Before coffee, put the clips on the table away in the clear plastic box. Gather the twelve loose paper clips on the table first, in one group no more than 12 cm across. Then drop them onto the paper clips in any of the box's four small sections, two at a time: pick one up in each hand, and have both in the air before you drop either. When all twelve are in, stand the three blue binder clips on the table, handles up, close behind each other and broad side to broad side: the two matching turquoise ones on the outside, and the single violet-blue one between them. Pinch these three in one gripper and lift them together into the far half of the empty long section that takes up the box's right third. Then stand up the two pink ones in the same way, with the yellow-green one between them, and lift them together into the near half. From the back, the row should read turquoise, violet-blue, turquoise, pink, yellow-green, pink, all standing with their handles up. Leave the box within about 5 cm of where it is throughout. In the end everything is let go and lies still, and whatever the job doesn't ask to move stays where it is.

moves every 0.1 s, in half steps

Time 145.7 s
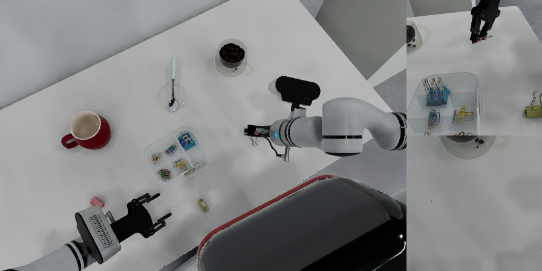C571 R528691314474592529595529492031e602614290 L471689268561562549552515416046e432609187

R471502450467522513490 L443500507501504521500
R473504451466522510490 L443500507501504521500
R473504451466522510490 L443500507502504519500
R470502452468522511490 L443500507500504518500
R471502450468524511490 L443500507499504520500
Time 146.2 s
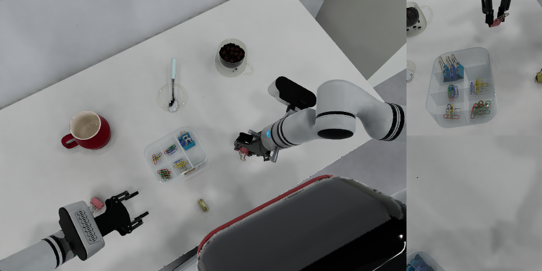C571 R521692303469595508588532464031e600616289 L457690269552572547546522414046e427604188

R473504451468524511490 L442500509499504520500
R473504451466522510490 L445500506499506520500
R473504451466522510490 L444502505499504520500
R470502452466522510490 L444502505499504520500
R471504450466524510490 L445500506498506517500
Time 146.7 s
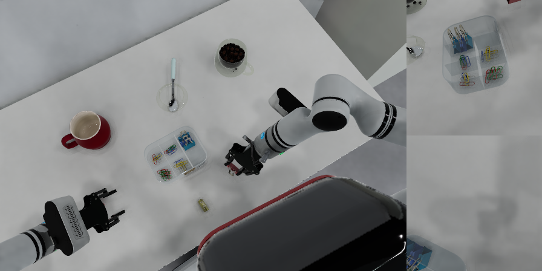C571 R515692292461592490577526441031e598618286 L444690270542579544539528412046e423599190

R470504452466522510490 L447500507498506517500
R470506449464522509490e497506487 L448502505498504517500
R468508453463520511490 L457500505497504514500
R468508453463518511490 L462500505498504513500
R468512453463518511490 L470498507499504511500
